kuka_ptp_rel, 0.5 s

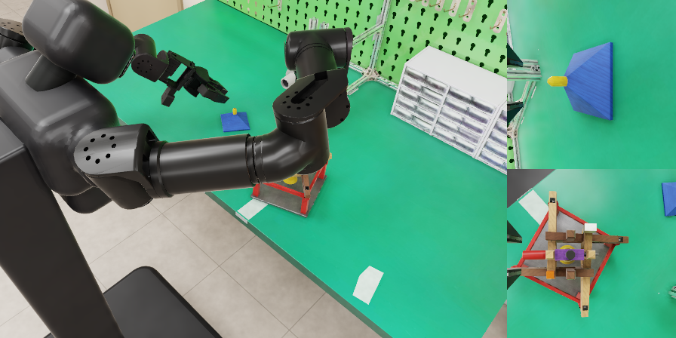R joints -107 -46 103 -95 -98 73 5, 491 -205 284, 17 20 -96, 74 -67 -1, 25. L joints -54 53 -76 -85 -112 -22 2, 598 221 119, 63 -44 -64, 57 82 1, 33. Camera -202 -740 1057, 49 49 -72, 72 -70 1

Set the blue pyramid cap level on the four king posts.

R: GRIP(25.6)
L: PTP_REL {A1 0.96, A2 -3.74, A3 -0.56, A4 5.16, A5 -1.64, A6 2.01, A7 1.03}
L: GRIP(33.6)
